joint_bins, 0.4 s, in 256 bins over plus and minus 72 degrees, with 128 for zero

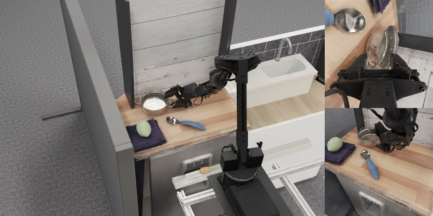R joints -9 25 31 87 55 -51, 354 71 41, 43 73 -53, 24 47 85, 43. Camera -561 416 978, 67 -23 -71, -33 -95 0

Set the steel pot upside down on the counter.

127 128 128 129 130 128 0
